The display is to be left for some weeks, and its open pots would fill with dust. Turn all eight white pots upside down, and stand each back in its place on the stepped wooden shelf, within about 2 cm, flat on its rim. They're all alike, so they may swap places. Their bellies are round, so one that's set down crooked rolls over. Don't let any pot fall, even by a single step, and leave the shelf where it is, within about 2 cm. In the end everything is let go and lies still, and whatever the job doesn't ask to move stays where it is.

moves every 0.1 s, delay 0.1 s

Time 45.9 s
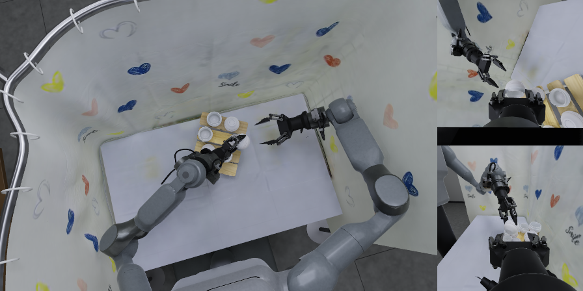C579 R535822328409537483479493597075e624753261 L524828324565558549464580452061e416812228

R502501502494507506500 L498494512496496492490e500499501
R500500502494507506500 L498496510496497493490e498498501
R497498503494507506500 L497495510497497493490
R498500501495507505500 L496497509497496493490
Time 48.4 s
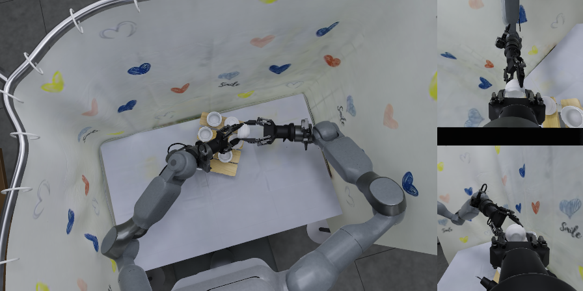C579 R520822331401510505507514599062e624759259 L524823332576542550498578437061e416813226

R499500500500500500493 Le493494503
R499500500500500500493 L499501500499500500516e493494503
R500500499500500500493 L500501500500500500516
R502500499 L496499498500500500513
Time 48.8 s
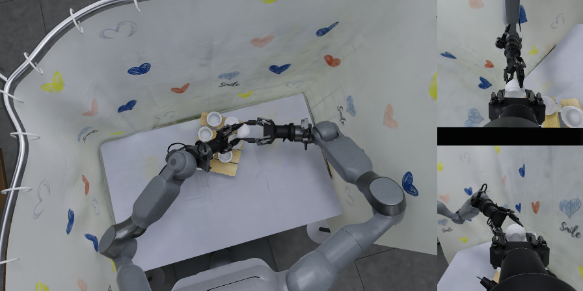C579 R520822331401510505507514599061e624759259 L523823332575542550498577437068e414812226

R504500500501499499490 L493496495500500501500
R508502498504495495490 L487492493502503506500
R511502498508492491490 L485490492504505510500
R510502497510491490490 L484488495506506512500
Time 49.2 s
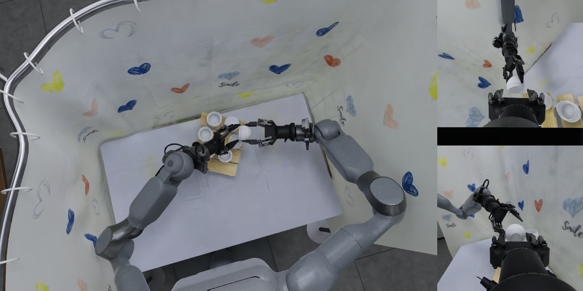C579 R522824329401516500502510599061e624758259 L519822330574546549492578438076e412810226

R509503495511490489490 L486489494506507513500
R506506492511489489490 L489491499506507513500
R503506492511489489490 L492493503506507513500
R500510488511489489490 L493496506505507513500
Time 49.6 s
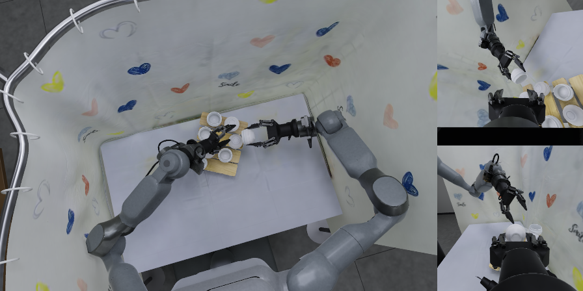C579 R525827326406533488487496599061e624755260 L514818329569556547472580446076e407802230

R498511486511489489490e501497499 L494496509505507513500
R497513484510489489490 L495496510505507514492
R497512485510489490490 L494496510505507514492
R497514484510489489490 L493496511505507513495
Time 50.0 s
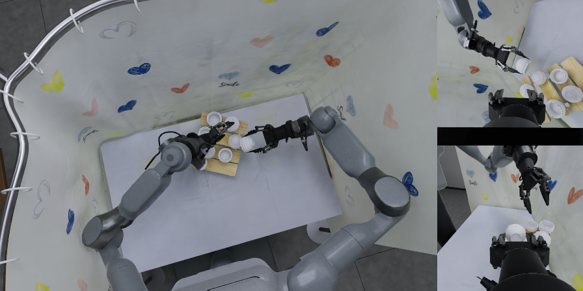C579 R525834319417551480468486594061e624753260 L511817333561565545451575456072e407794237

R496514484511489489490 L491497511505507513500
R493513483511488490490 L490498511505507513500
R492513483510488490490 L489497511505507513500
R490515483510489489490 L487498512505506514500
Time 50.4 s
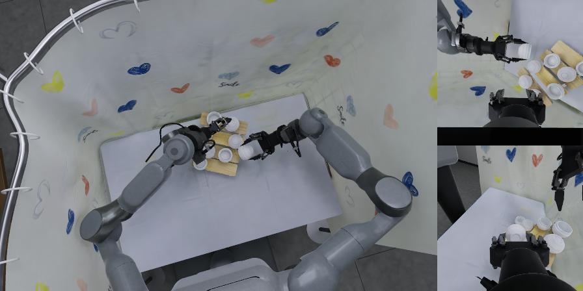C579 R524841312430568476451479584061e624751261 L506816337552573545433567468069e407786243

R488515482510489489490 L485498512506506514500
R487515481510488489490 L484499511505507513500
R486516482510487489490 L481499512505507513500
R483516482510487489490 L479499513505507514500
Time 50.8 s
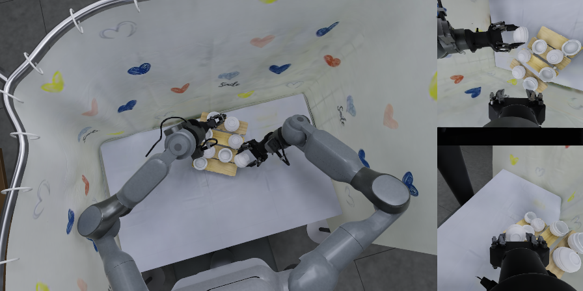C579 R521849306448582478434477572061e621749264 L500816342541578547419554480069e408779246

R482517482510488489490 L479499512505507514500
R482516481510488489490 L479499513505506513500
R482517481510487489490 L479500512505506513500e495475504
R482517485510487489490 L480502512505507513500e495473504
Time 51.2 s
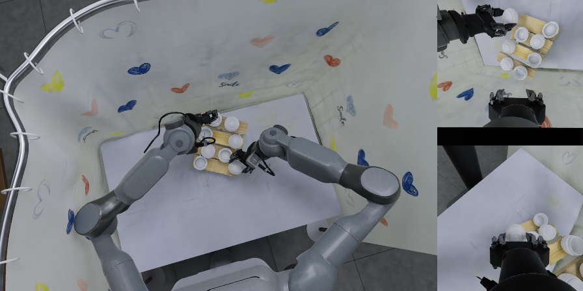C579 R515857299466593484420481557061e614747270 L491815348529582550408538492069e407773248

R484517488509487489490 L479503512505507514500
R489510491505492494490 L486503506502503508500
R493511494505493494490 L492504505502503506500
R496515499507493492490 L493506507503504508500e500480504
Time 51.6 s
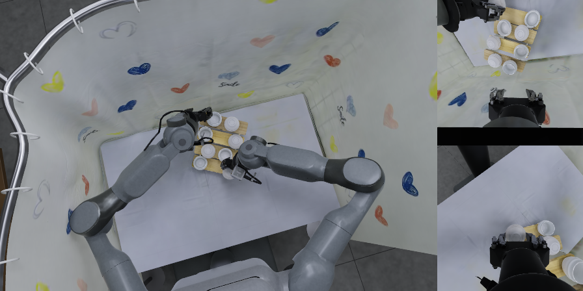C579 R511863296480598491411486543061e604746278 L484816352520582553403523501069e406766249

R493514495505492493490 L494507506502504508500e501476505
R496508495502495496490 L495502504501503505500
R499507498503496496490 L496503503501503505500
R500508501505495494490 L497504503502503506500
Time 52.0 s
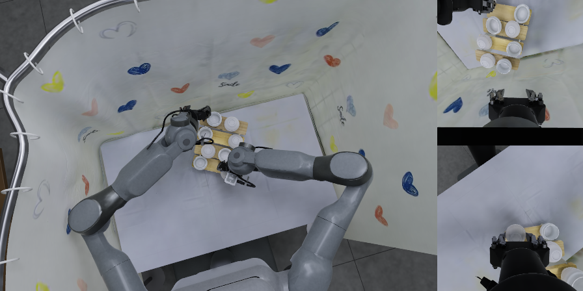C579 R509867296489599497407490535061e596746283 L482818355515582555401514506069e406760251

R498508498504494494490 L499505502502503505500e502481504
R498508499503495495490 L499504501501503505500e502477503
R499507499503496496490 L497502502501502505500
R500507501504496496490 L499503502501503505500
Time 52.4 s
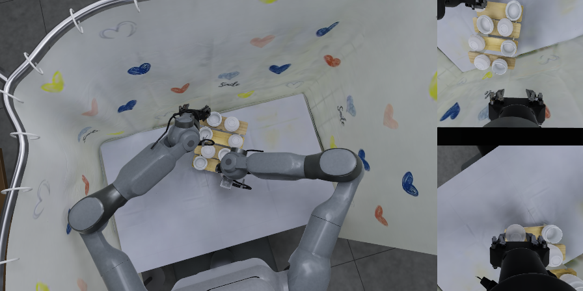C579 R509870296496600503404495528061e590745286 L481819356510581557401506510069e407756252

R501507501504495495490 L499504502502503506500
R500504499502496496490 L500503501501502503500e503484502
R499502499 L501502499e501484501
L497499500
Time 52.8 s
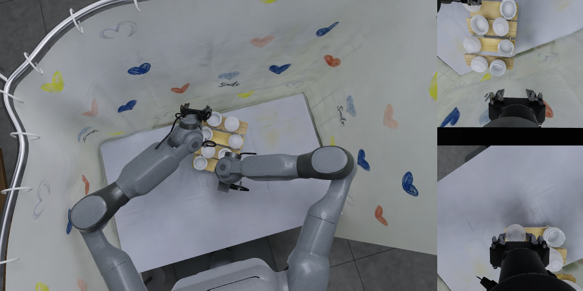C579 R508872297501600507403499522061e585745288 L481820357508581559401500513069e409753253

hold
hold
hold
hold
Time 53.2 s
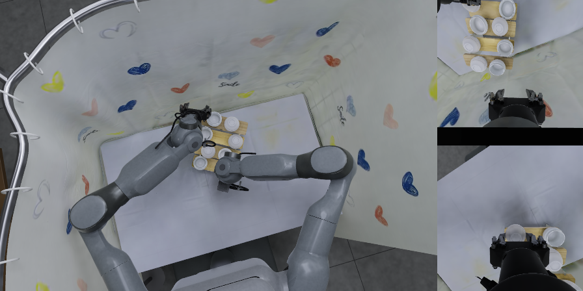C579 R508872297501600507403500522061e585745288 L481820357508581559401500513069e409751253

hold
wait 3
R502507504
R503514508
R503516508
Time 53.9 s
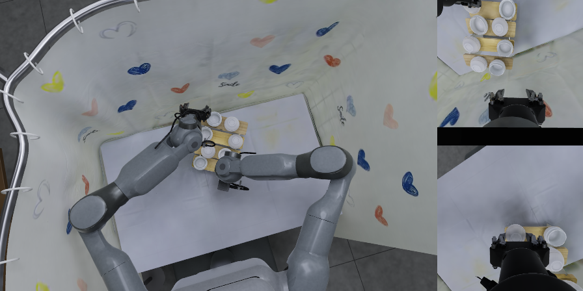C579 R509873298501600507403500522061e585746288 L481820357508581558401500513069e409751253

R502514507 Le502489501
R501509504 Le502487501
R500506502
R499503501 L503500499
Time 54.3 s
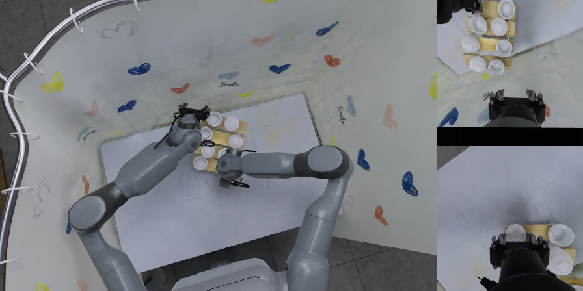C579 R510878301502600507403500523061e584748288 L480820357507581559401500513069e409748253

L502501500
R499500500500500501514
R499500499500500501511 Le502489501
R500500499499500500507 Le502488501
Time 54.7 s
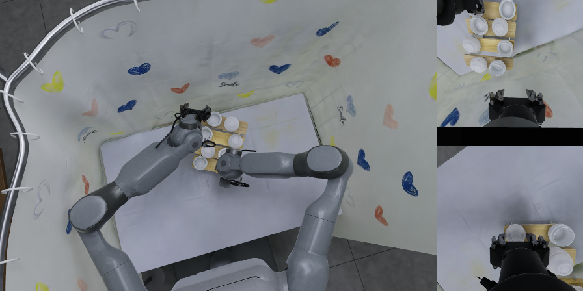C579 R510879301501600507403500522066e584749288 L481821356508581558401500513069e409748253

L499498501
R499494498
R498488494
R497479492500501501500
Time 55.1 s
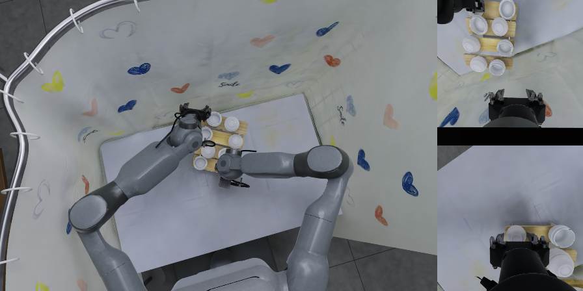C579 R510878300502600506403500522070e584748288 L481820357508581558401500513069e410746253

R497473491500502502500
R498471492496505506500
R500470494492508510500 Le502492500
R506474504491511512500 L504503496e502493501
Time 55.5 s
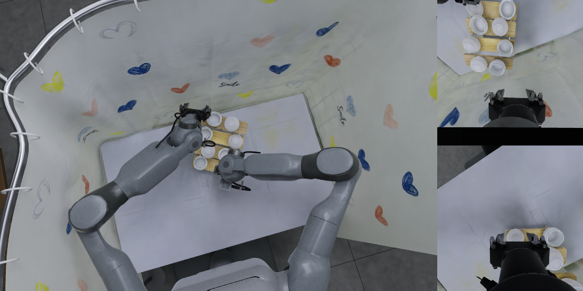C579 R509868295496600501404496527070e590745285 L481820357508581558401500513069e410745253

R509479509491513513500 L506505492
R515482514490514512506 L515511483
R517482516490513512506 L521516478
R520480520491513512500 L525521475
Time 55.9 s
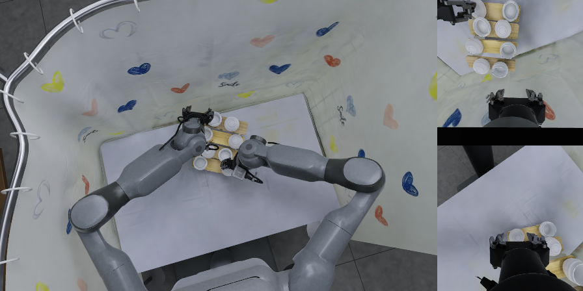C579 R512860296478597487411486543073e606745276 L484822353507580559401500513069e411745254

R520480520491513512500 L523522477
R515487516495509507500 L514515485
R514488515496507506500 L511514490e503516502
R511485511494507508500 L510514492e504519502
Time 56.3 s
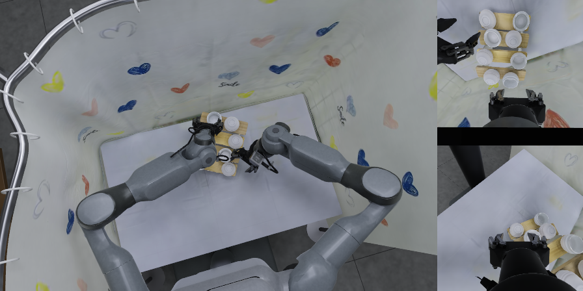C579 R519854301463591481420479557075e616746268 L492829346508581559401500513069e413749255

R514487515494509507500 L514517489
R509492510497505504500 L509509494
R507494508498504503500 L503505498
R506492505497504504500 L501503499
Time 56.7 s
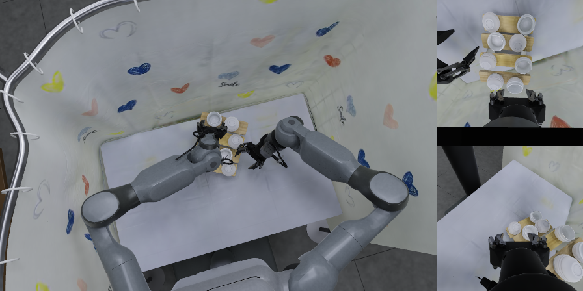C579 R522850305454586478427477564075e620747264 L496833343508581558401500513069e414754256

R507493507497504504500 L501504499
R506495506497503503500 L500504499e500510499
R505496505497503503500 L500504500e499511499
R504495504498503503500 L500504499
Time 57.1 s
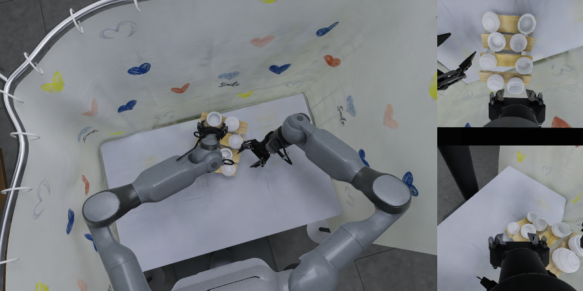C579 R524847307449583477431477569075e622748263 L497834343508581559401500514069e415755256

R505495504498503503500 L498502500
R504495504498502503500 L499502500
R503498504 L499502500
R501499502
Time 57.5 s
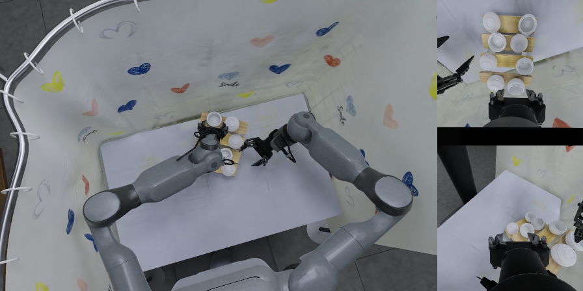C579 R526846308445580476434476571075e623748261 L497835343508581559401500513069e415757256

hold
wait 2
R500497501498502503500 L499508505
R501496502495505505500 L498515511
R504496506493508507500 L499517512
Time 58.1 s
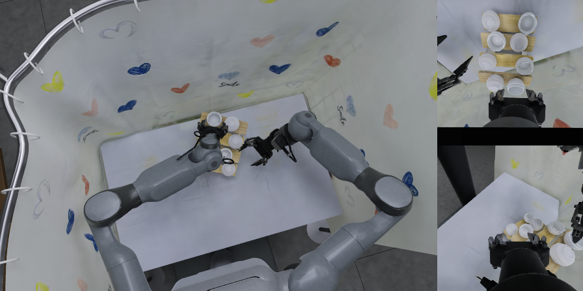C579 R525845308442578476437476573075e623749261 L496836345508581559401500513069e415758256

R505494508491510510500 L500515510
R508492511490511511500 L500510506e504513500
R509490513490511510500 L499507503e501513499
R510487516490511510500 L500503501
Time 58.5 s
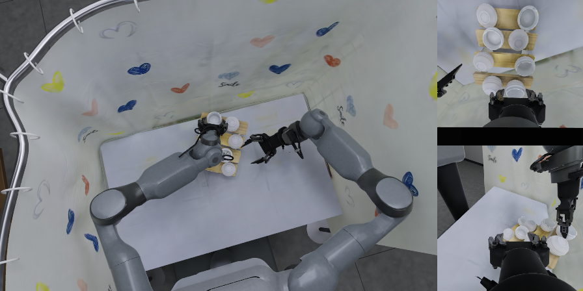C579 R527841311428564475451478584075e624751260 L497842348508581559401500514069e418761257

R510484518491511511500
R512483520491512510500 L499499501500500500484
R512482520490511510500 L499500500500500500484
R512482521490511510500 L499500500500500500490
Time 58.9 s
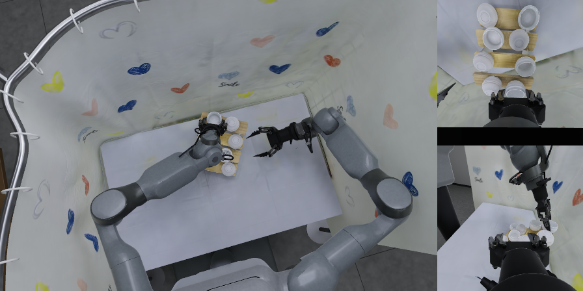C579 R530833318415548479468484594075e625753259 L497842349508581558401500513062e418763256

R511483520491511510500 L499500500500500500493e499508498
R508485517491510511500 L499494496500500500493e496507497
R507488515490511511500 L500489491500500500493
R504492512490511510500 L500480486500500499490
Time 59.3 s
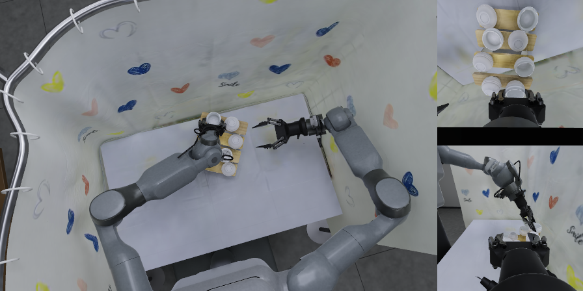C579 R533824326405530488485494599075e625755258 L496841347507581558401500513061e416764256

R502493509490510510500 L500475483499499498490
R501496506490510511500 L502473484497497492490
R499499504490510511500 L507473484495496487504
R499502501491508508500 L507480489495494485500
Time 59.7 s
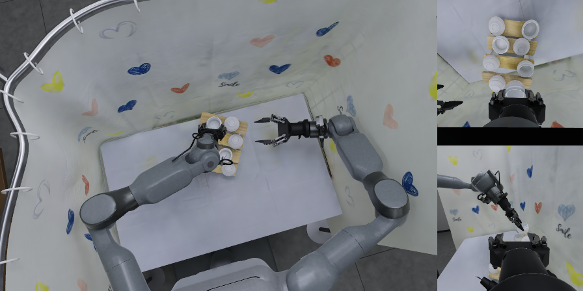C579 R533820331401513500501507600075e626758257 L496833340512583555401508510061e411762253

R498502499494506505500 L513485493494494484490e492513493
R499501499497503502500 L517493494493494484490
L518495497493494484504
Re501505497 L520496497493494484500
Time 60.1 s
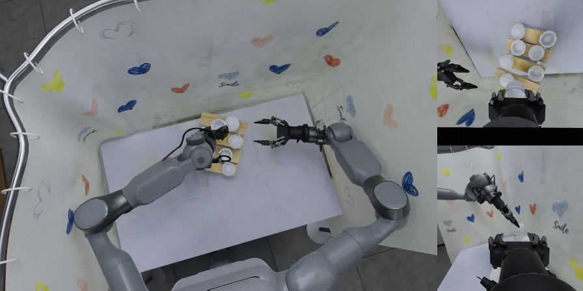C579 R533821331400507506507514599075e627759256 L502828337527584548405531499061e408766251

Re502505497 L520495497493493484490
L521496497493493484490
L521496497493494484504
L520496496493494484500
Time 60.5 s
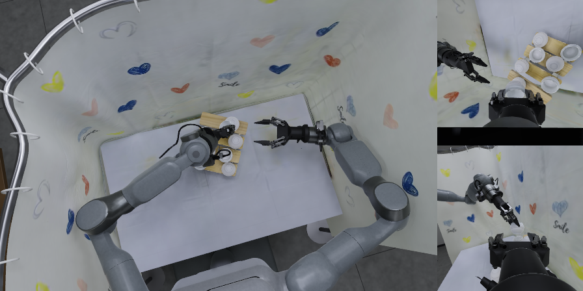C579 R533821330400507506507515599075e627760255 L511826335542580542415551486061e408771250

R500498501 L518496497493494484490
L510498499496496491490
L506499500496495491504
L509497499495495487500
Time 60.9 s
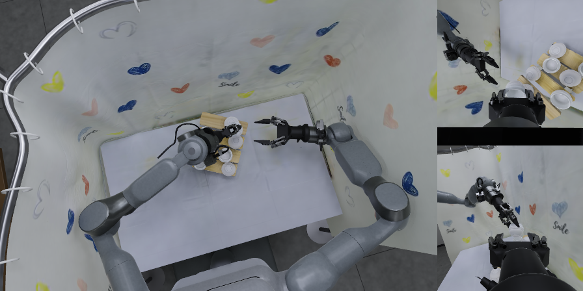C579 R533821331400507506507514599075e627760255 L517825333553575539428564475061e409777248

L505499499496496491490
L504499500495495490490
L507497499495495487504
L502501500496496491500
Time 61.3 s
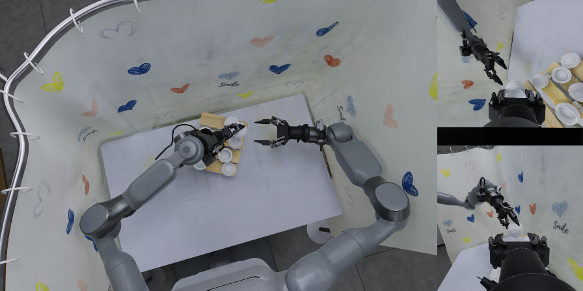C579 R533821331400507506507514599075e627760255 L521824332563568537441573465061e408782245

L502500500495496490490
L505497500493494485490
L501501500492493484504
Re501505498 L501501500493493484500
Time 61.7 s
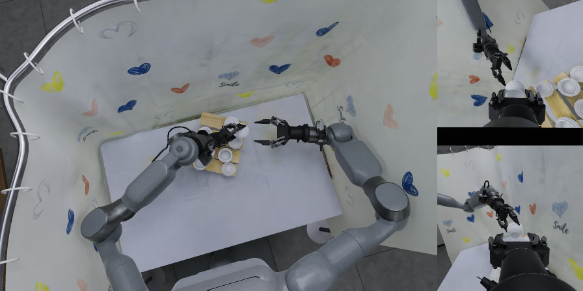C579 R533821331400507506507514599075e627760255 L523823332572559536458579455061e407788241

Re501505498 L500500501493493484490
L499501500493493484490
L498500501493493484504
L499501500492493485500
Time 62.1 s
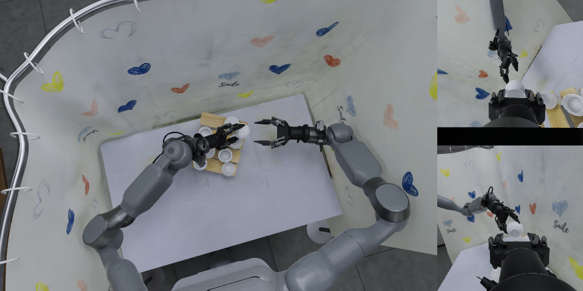C579 R533821330400507506507515599075e628761254 L524823331581545538482580443061e406796235

L499500501494495488490
L499500501496496491490
L498500501499498496504
hold
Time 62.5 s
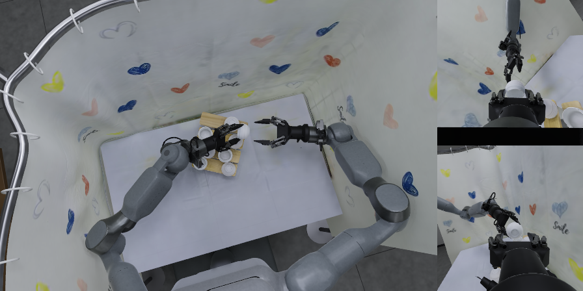C579 R533821331400507506507514599075e628761254 L524823331585535540498577436061e407802231

L499499501500500500490
hold
L499498501500500500504
hold
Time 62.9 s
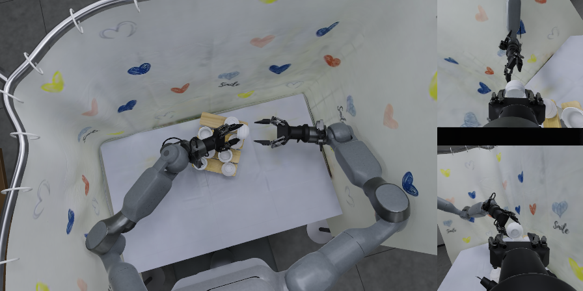C579 R533821331400507506507514599075e628761254 L523823331585535540499577436061e407802231

L500499500500500500490
hold
hold
R489502501 L500500500500500500504
